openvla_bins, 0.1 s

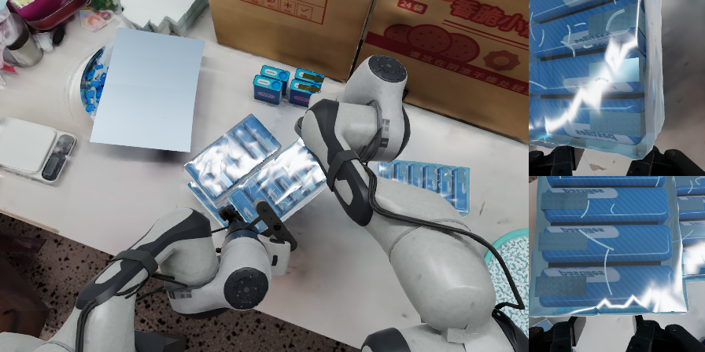R 132 -40 1075, -23 40 89, -62 -76 18, 53. L -50 109 1045, -5 -18 98, 59 79 17, 53. Camera 1237, 0 -28 -96

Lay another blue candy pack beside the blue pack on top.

123 130 135 127 128 128 154 123 129 135 128 127 128 154
